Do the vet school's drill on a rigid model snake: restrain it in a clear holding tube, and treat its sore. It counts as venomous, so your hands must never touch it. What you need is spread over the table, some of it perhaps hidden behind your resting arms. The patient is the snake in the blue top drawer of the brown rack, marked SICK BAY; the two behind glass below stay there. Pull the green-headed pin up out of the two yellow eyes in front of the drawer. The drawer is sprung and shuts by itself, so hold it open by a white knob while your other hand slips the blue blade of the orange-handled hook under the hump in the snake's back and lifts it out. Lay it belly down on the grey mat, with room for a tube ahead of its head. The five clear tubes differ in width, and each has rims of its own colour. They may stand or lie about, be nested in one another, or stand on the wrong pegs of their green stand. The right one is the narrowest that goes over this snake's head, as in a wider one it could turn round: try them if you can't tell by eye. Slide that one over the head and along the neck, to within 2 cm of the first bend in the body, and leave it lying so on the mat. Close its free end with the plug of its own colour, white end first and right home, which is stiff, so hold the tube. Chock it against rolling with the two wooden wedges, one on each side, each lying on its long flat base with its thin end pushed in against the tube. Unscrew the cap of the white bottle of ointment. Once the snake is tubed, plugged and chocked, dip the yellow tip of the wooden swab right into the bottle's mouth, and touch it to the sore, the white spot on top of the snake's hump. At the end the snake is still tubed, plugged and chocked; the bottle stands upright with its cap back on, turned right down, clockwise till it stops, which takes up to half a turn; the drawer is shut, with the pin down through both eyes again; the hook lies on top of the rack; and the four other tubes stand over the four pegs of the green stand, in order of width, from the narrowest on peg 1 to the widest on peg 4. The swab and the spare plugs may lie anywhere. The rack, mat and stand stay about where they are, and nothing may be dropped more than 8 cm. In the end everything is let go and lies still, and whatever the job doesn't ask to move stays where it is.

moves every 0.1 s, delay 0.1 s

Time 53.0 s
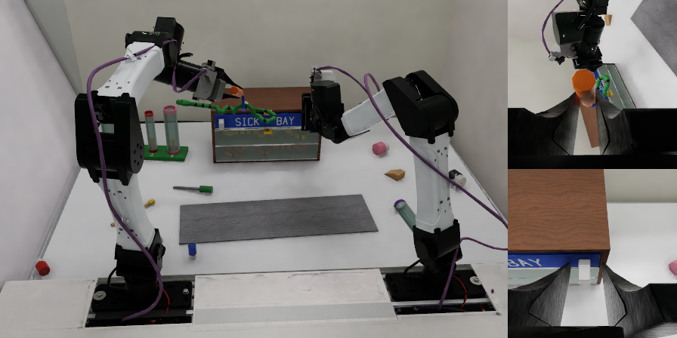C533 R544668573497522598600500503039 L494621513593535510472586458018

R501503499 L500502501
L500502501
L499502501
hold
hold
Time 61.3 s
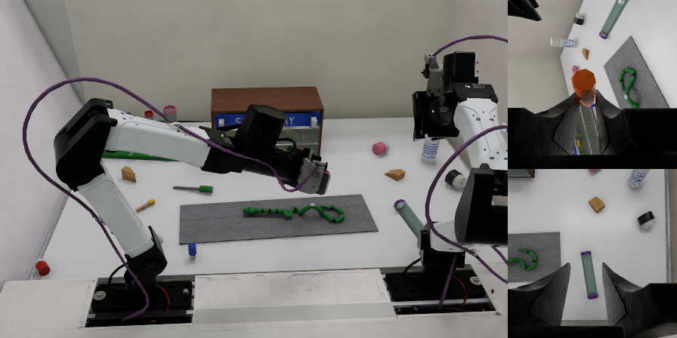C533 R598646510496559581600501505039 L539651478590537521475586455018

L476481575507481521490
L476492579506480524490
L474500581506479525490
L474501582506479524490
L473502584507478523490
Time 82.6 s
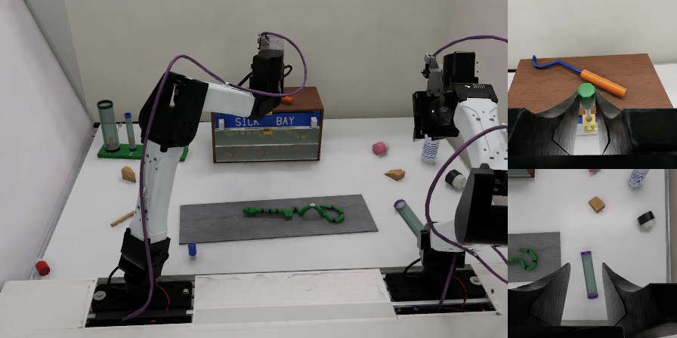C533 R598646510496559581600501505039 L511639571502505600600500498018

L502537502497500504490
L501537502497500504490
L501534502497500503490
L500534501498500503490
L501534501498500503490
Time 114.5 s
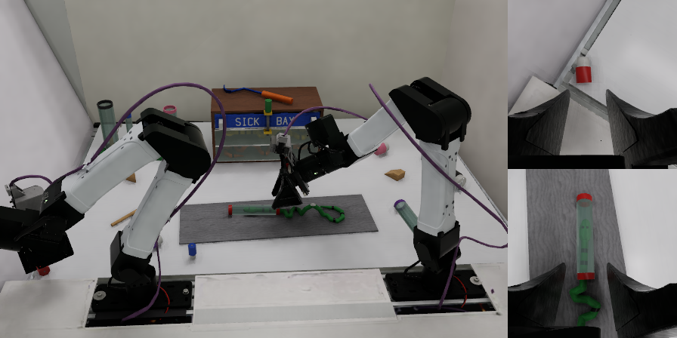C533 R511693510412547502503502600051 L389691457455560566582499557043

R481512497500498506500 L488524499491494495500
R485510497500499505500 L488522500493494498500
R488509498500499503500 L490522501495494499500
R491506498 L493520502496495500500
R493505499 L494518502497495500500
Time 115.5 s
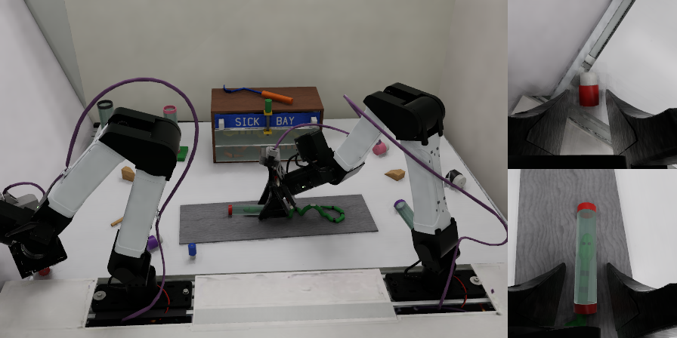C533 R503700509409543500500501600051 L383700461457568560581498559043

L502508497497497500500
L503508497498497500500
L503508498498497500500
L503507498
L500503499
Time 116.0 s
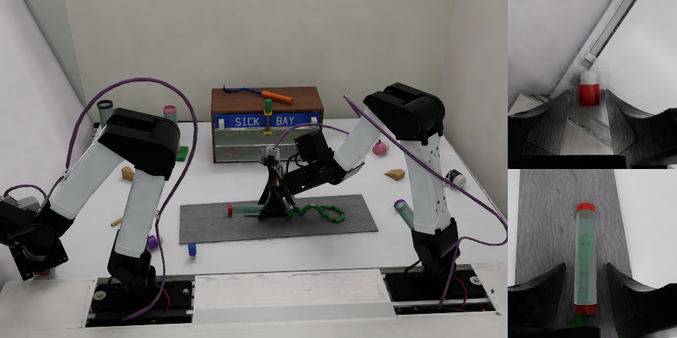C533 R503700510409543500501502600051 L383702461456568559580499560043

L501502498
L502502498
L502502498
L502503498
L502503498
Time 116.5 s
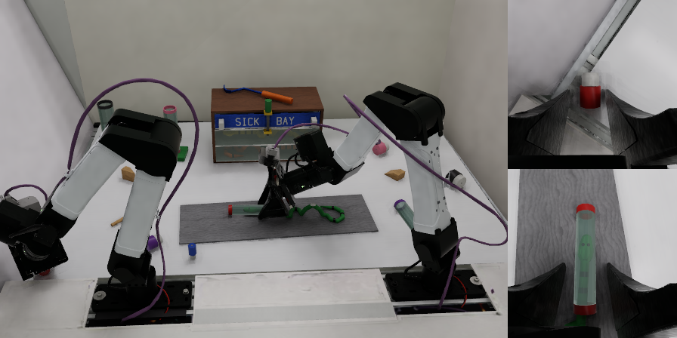C533 R503700510409542500501502600051 L383702461455568558579500561043

R500500499500500500460 L505503498
R500500499500500500460 L507503497499501499500
R500500500500500500461 L507502497
R500500500500500501476 L506503498
R500500500500500501475 L506503499500501497500
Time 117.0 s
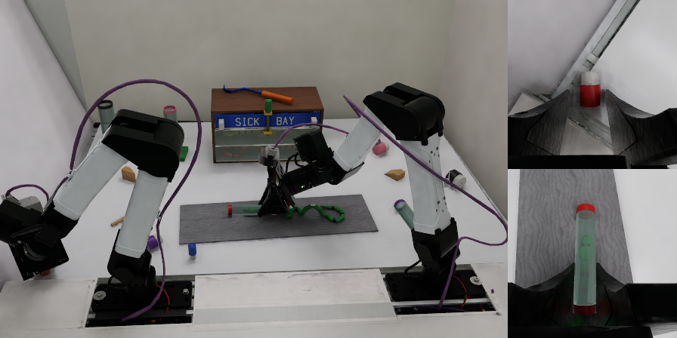C533 R503700510409543500501502600025 L383702461454567558579502561043

R500500500500500500476 L506503499500501497500
L506503499500501497460
L506503499500501497460
L504502499499501498471
L503502498499500498478
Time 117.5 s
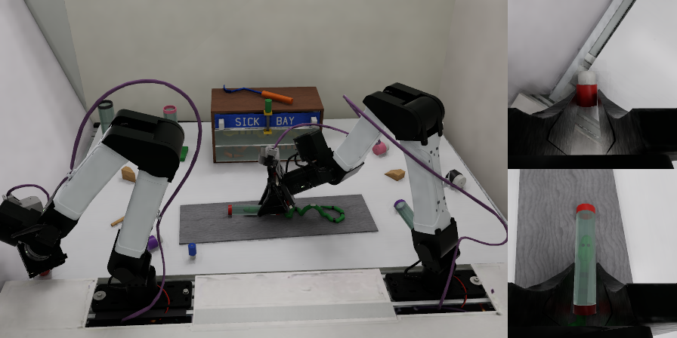C533 R503700510409542500501502600025 L384702461455567559580501561022

L503502498499500498478
L502502498499500499478
L502502498
L502502498
L503502498
L503502498
L503502498
L503502498
L502502498
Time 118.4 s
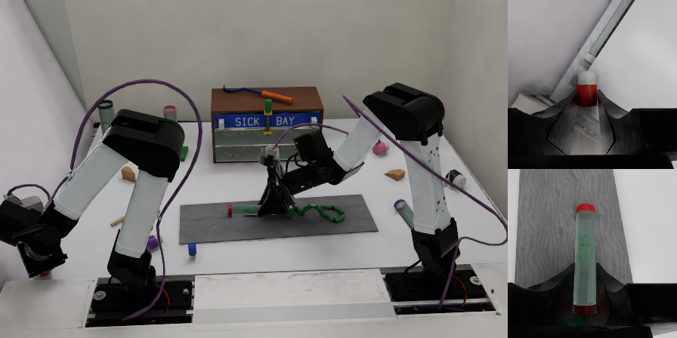C533 R503700510409542500501502600025 L384702461455567559580501560023

L502502498
L502502499
L502502499
L502494500
L502487500
L501480500
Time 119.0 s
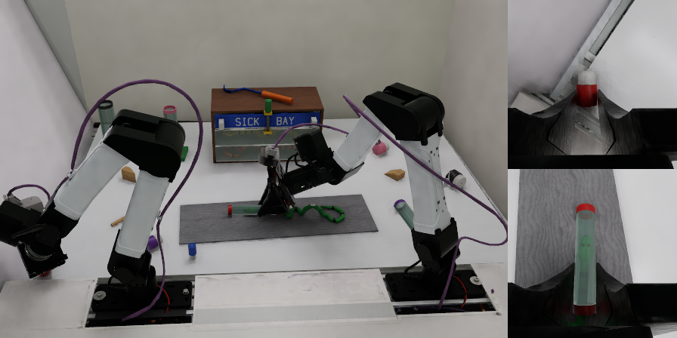C533 R503700510409542500501502600025 L385702461455568558580501560023

L498474501
L493467504502501502490
L488460506503502505490
L491459509503506507490
L496460513504510507490
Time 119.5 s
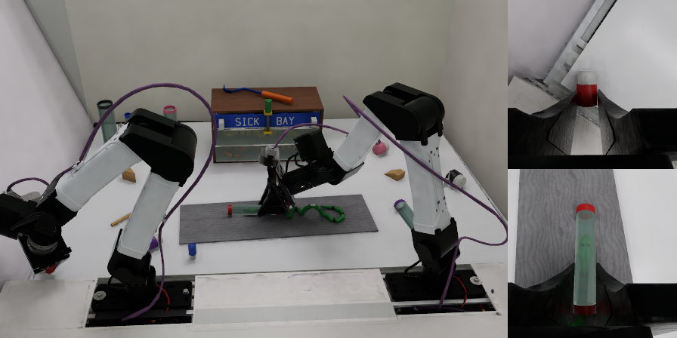C533 R503700510409542500501502600025 L389697459460573555579497561023

L511462521504520507490
L524460530506529506490
L539459541507540506490
L550459550509547505490
L558465553510551504490
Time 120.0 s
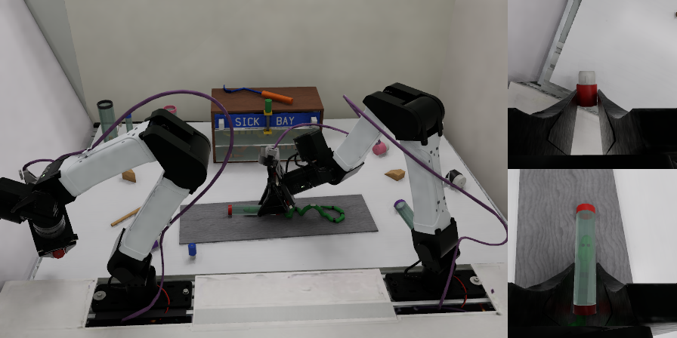C533 R503700510409542500501502600025 L395690462471575559589499546023

L562470552510552502490
L562475551510552502490
L561478550511551502490
L559481550512549501490
L559483549512547500490
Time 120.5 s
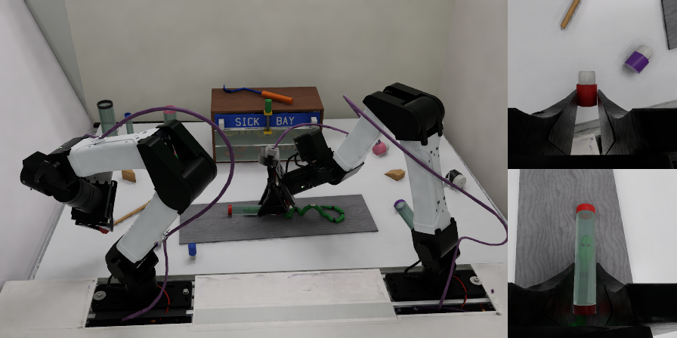C533 R503700510409542500501502600025 L422685478519575563597496475023

L558486551512546499490
L557488553512545498490
L555492556513544497490
L555494559514543496490
L554499559515541496490
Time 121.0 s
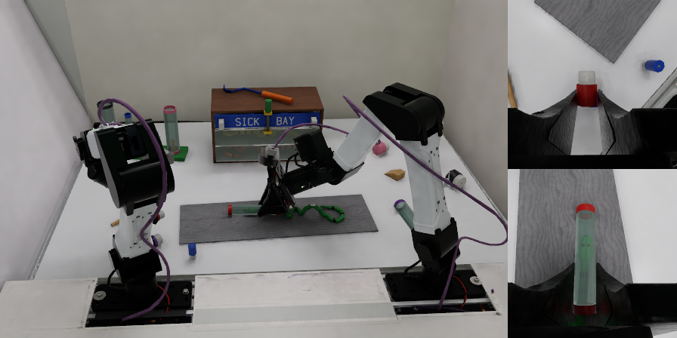C533 R503700510409542500501502600025 L445687487554575539567491426023

L555502559516540494490
L551503555515535493490
L547503551515531492490
L541501545514525491490
L537498539514521491490
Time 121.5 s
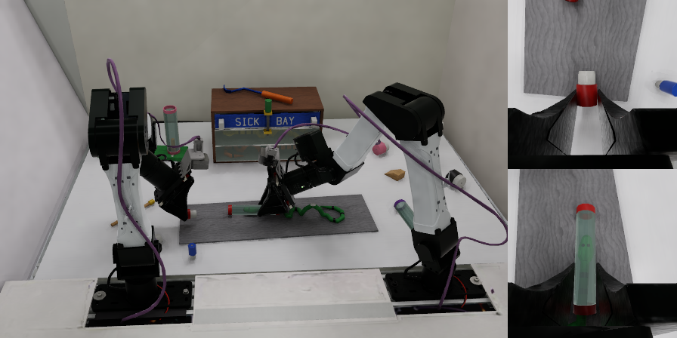C533 R503700510409542500501502600025 L463696500567574505519490402023

L531494533512516491490
L527491528511511490490
L522488524510507490490
L519487520509504490490
L518486519508503490490
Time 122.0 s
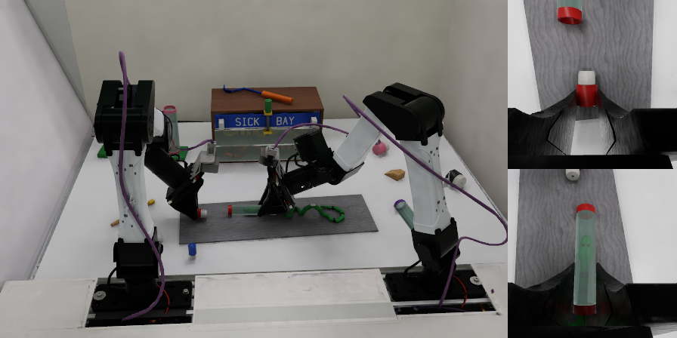C533 R503700510409542500501502600025 L467699505567574497503493400023

L518486519508502491490
L518486519507502491490
L518486518507501491490
L516487516506501491490
L512491511504500492490
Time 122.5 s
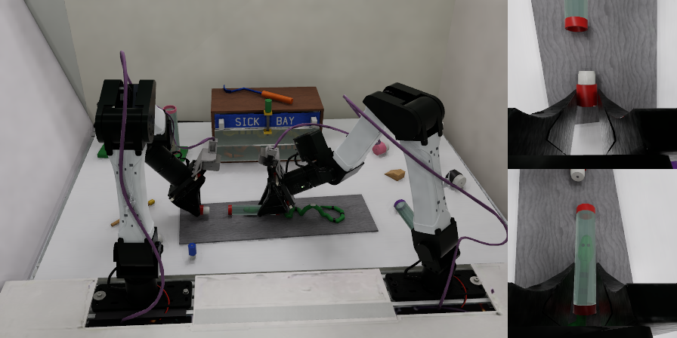C533 R503700510409542500501502600025 L469698507569572498500497400023

L508494505502499494490
L505497502501499496490
L502498500
hold
L499501497
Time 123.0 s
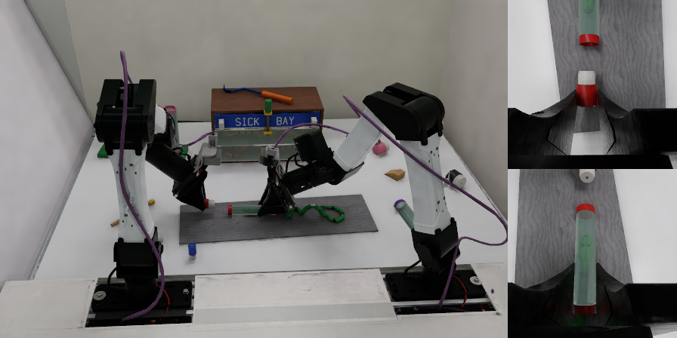C533 R503700510409542500501502600025 L472696510574568501500502400023

L499501497
L499501497
L499501497
L499501497
L499501498
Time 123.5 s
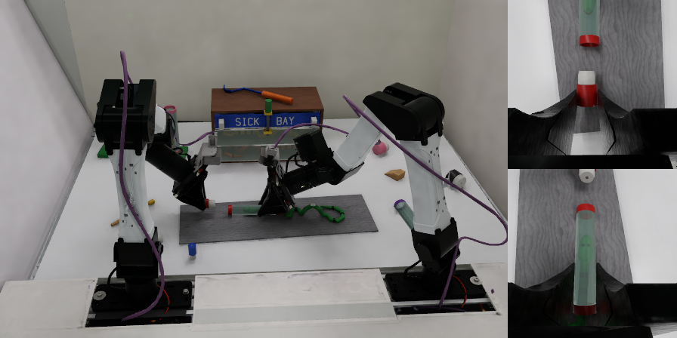C533 R503700510409542500501502600025 L472696510574567501501501400023

L499501498
L499501498
L499501498
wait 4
L502503500
L506506501
L509509501
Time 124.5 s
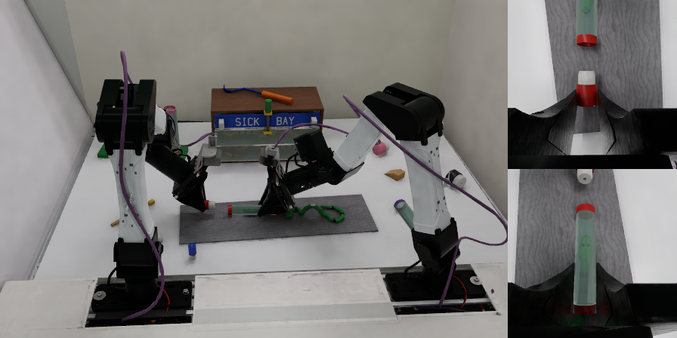C533 R503700510409542500501502600025 L473696509574567501501500400023

L511510503
L511510504
L511509505
L512507505
L512507504
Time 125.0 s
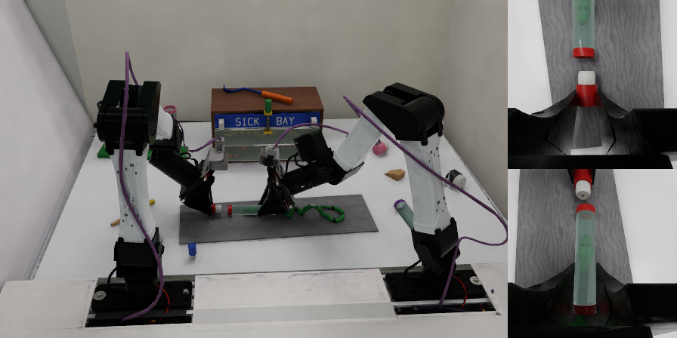C533 R503700510409542500501502600025 L477699509574567500500500400023

L508506504
L503505504
L500504504
L499505503
L499505503
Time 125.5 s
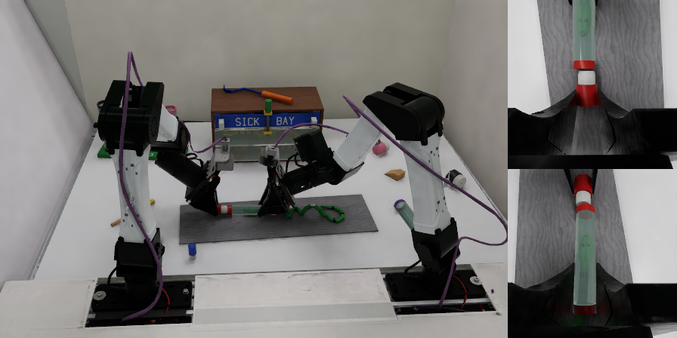C533 R503700510409542500501502600025 L480699509574567500501500400023

L498505502
L498504501
L499504501
L499504500
L500503500
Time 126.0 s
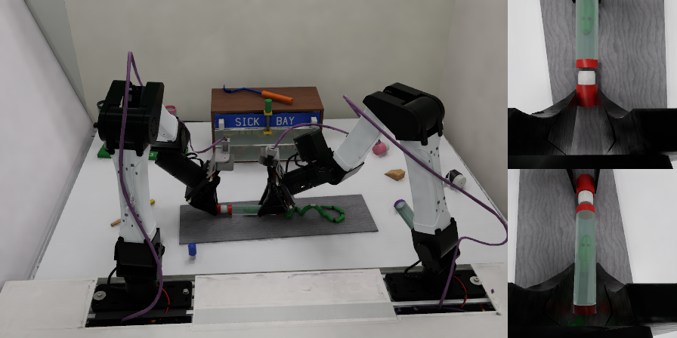C533 R503700510409542500501502600025 L480700509574568501501501400023

L500503500
hold
hold
hold
hold
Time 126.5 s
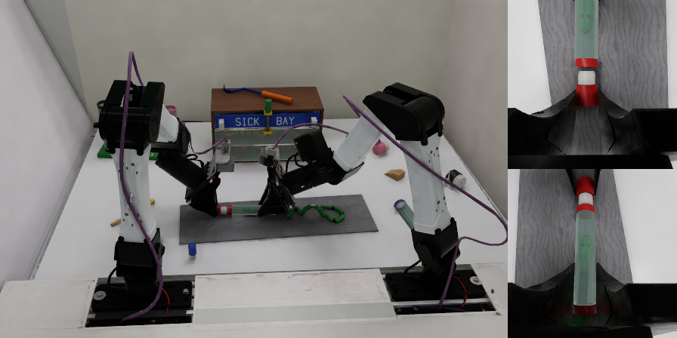C533 R503700510409542500501502600025 L480701509573568501501500400023

L501498500
L502498501
L503498500
L505498501
L505498501500501500490
L505498502
L505498502
L506498502
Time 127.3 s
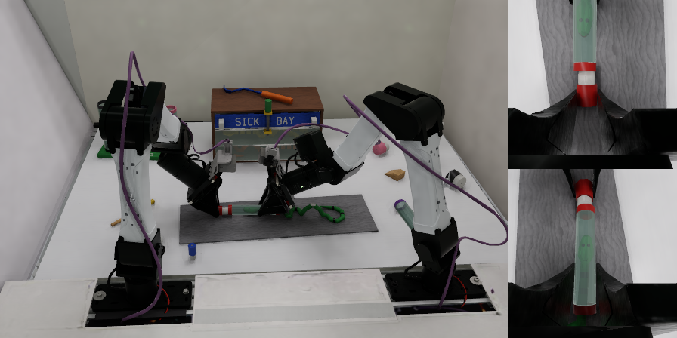C533 R503700510409542500501502600025 L481701509573568500501499400023

L506498502
L505498502
L502498502
L500498502
L500498502
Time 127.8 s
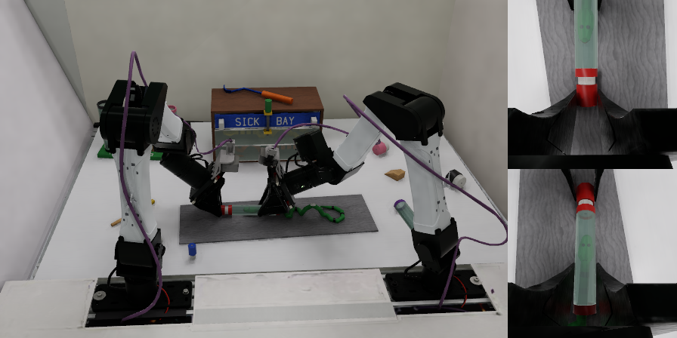C533 R503700510409543500501502600025 L482700509573568500500500400023

L500498502
L500498502
L500498502
L500498501
hold
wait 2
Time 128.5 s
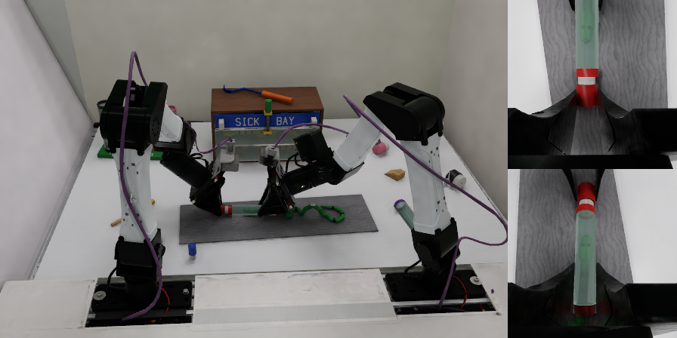C533 R503700510409543500501502600025 L482700510573568500500500400023

R498498499500499501490 L504498501501501499490
R496497499501499502490 L507497500501502497490
R494495498501498503490 L511496499501502496490
R492493498502498503490 L513495499501503495490
R490491497503497504490 L516494499501503494490
R488490497503496505490 L519493498501504493490
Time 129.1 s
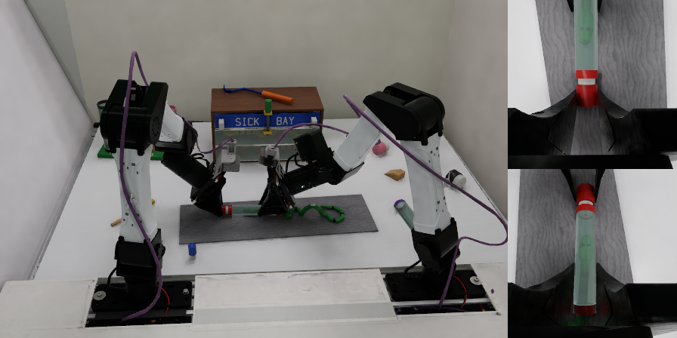C533 R503700510409543500501502600025 L483700509573569499500500400023

R486488496504496505490 L522492497501504491490
R484486496504495506490 L523491497501505490490
R482484496505495507490 L525490497501505489490
R481482496505495508490 L526489497501505488490
R481483496505495508490 L526489497501505488490
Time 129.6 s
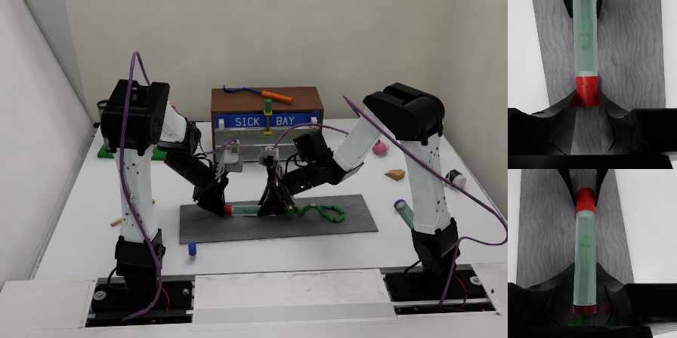C533 R502700509410543500501502600025 L484700509572569499499499400023

R481483496505495508490 L526489497502506488490
R482483496505494508490 L526489497502506488490
R481483496505494508490 L526489497502506488490
R481483496505495508490 L526489497502506488490
R481483496505495508490 L526489497503506488490
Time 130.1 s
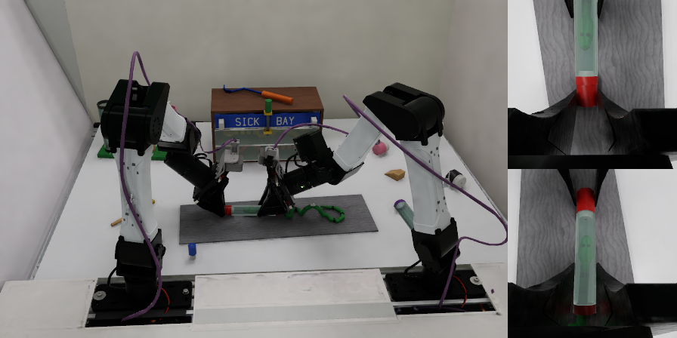C533 R502700509410543500501502600025 L484700509572569499500498400023

R481483496505495508490 L526489497503506488490
R482483496505495508490 L526489497503507488490
R486485497504495506490 L523491498502506490490
R491488498504496505490 L521492498502504492490
R496490498503497504490 L518494499501503493490
R500493499501498503490 L516495499501502495490
R505495499501499501490 L513496500501502497490
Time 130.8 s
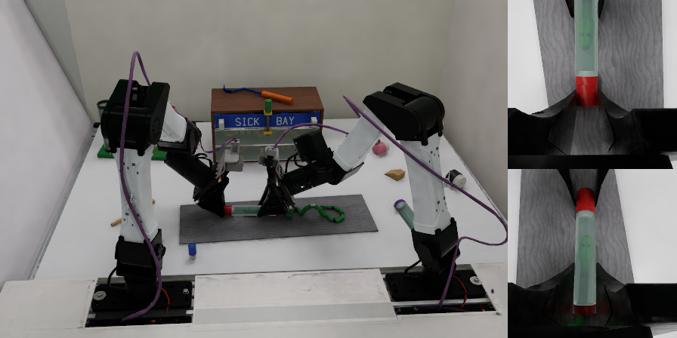C533 R502700509410543500501502600025 L484700509572569499501498400023

R509498499500500500490 L511498500501501499490
R507498499 L510498500
R505498500 L508498501
R503498500501499501528 L506498501502501498529
R503498501501499501528 L506498501502501498529
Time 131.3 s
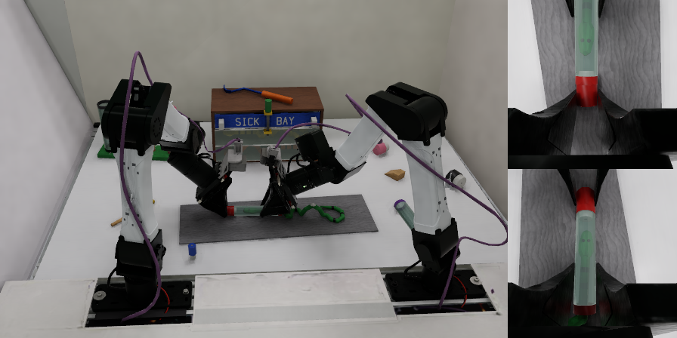C533 R504700509410544500501503600025 L486700508572570498501497400023

R502498500501499501526 L506498502502501498527
R502498501 L504498502
R501498500 L502498502
R501498501 L501498501
R501498501
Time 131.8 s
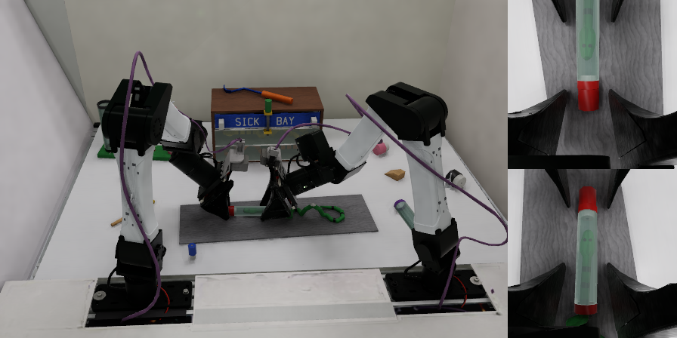C533 R504700508410544499500503600051 L487700509572569499500498400051

R500498501 L501499499
R500498501 L501499498
R500498501 L501499498
R500498502 L500499498
R499498502 L500499498
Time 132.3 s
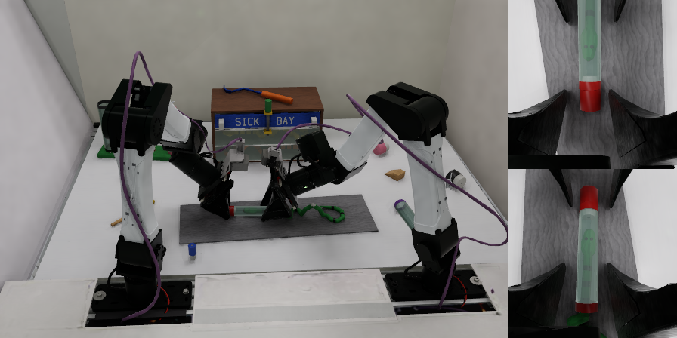C533 R505700508410544498499503600051 L487700509572569499500499400051

R499498502 L500500498
R499498501 L500500498
R499498501 L499500498
R499498501
R499498501 L499500498
R499498501 L500500498
R499498501
hold
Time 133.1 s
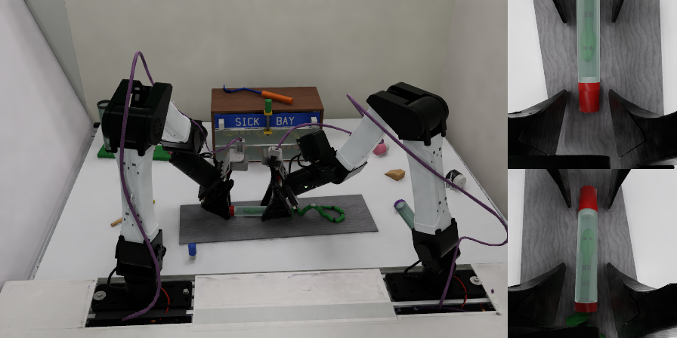C533 R505699508410543499499502600051 L487700509573568499500499400051

hold
R508489501 L497494499
R516479501 L494489499
R524470500 L492485500
R529470498 L490482501
R535478498495501495500 L489480504
R540486500492503491500 L490478506
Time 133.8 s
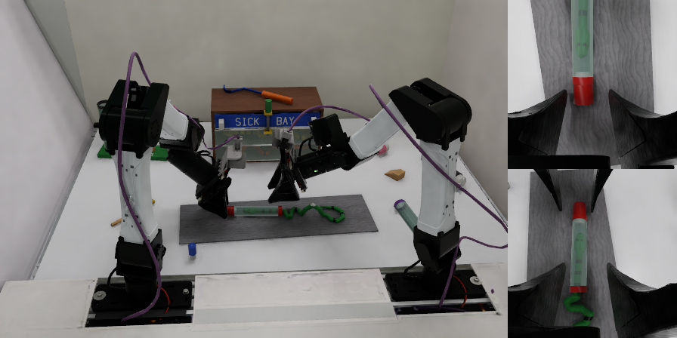C533 R510686512408539503502497600051 L486697507573569498500497400051

R549489507489508486506 L490476506
R556485515488511483506 L489476505
R566483523487515480509 L486476507501500500500
R575486527486518477505 L484476508500498501500
R583499526483520474508 L476476513499493503507
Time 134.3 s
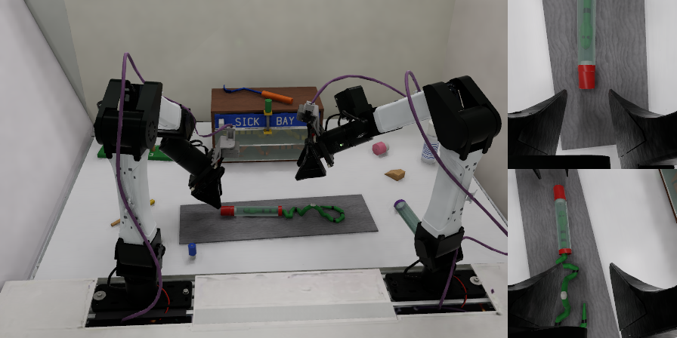C533 R529674521414548514517501599059 L482690509573569499501497400051

R587508523481521473505 L469476517498489505507
R589516521479521472507 L453477527496481509515
R588523521478521472500 L439478533494474512510
R588530521477521473500 L425484539491467516516
R588531520478521473500 L418492541487463518510
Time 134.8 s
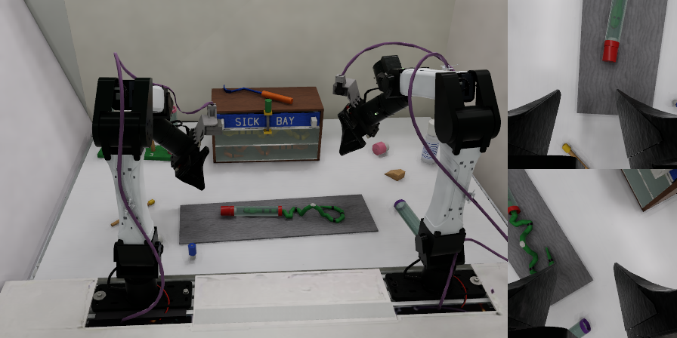C533 R558669537433567530544504590069 L471681516570570510517497401067

R583534519479520475500 L414503541484460519514
R579536519481519476500 L413510540482459520508
R566538514483516480500 L414514537483459519505
R557538510484513482500 L416515536484460519500
R545534505486510486500 L425518531486465517500
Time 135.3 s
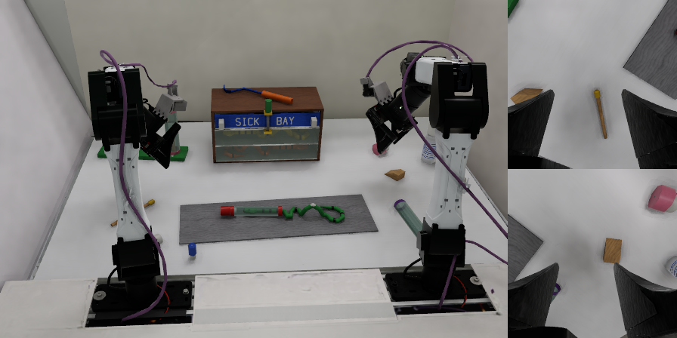C533 R590678550463587533570503572069 L439677536545584530563494423083

R536528504488508488500 L433519526488469516500
R526523501490506491500 L445519519490474513500
R519518498491505493500 L453517515491478512500
R512515495492503495500 L463513511493483510500
R508513494492502496500 L469510509495487509500
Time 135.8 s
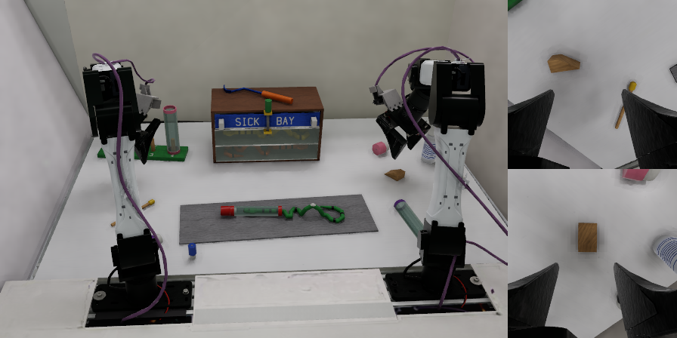C533 R601684554475592530576499565069 L422682545525592532584496447083

R506512494492502497500 L477508504496491507500
R505512494492501497500 L481506503497494506500
R504512493492501498500 L483506503497495506500
R504513492492501498500 L484506503497496505500
R503512492493501499500 L484506503497496505500
